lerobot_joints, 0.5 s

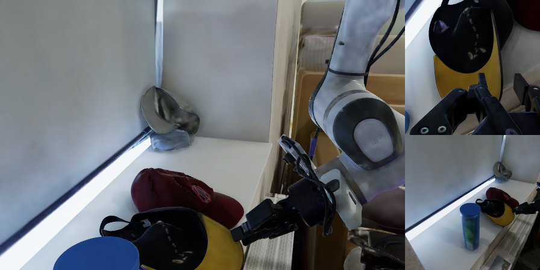R joints -6 13 -5 -162 151 129 53, 430 -18 55, 80 21 -56, -25 -73 -63, 37. Camera 313 509 420, 33 -89 -30, -94 -35 0
{"j1.pos": -6.5, "j2.pos": 13.0, "j3.pos": -5.1, "j4.pos": -161.9, "j5.pos": 151.4, "j6.pos": 129.4, "j7.pos": 53.4, "grip.pos": 43}

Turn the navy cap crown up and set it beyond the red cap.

{"j1.pos": -6.6, "j2.pos": 18.6, "j3.pos": -4.5, "j4.pos": -158.2, "j5.pos": 151.8, "j6.pos": 127.2, "j7.pos": 52.8, "grip.pos": 43}
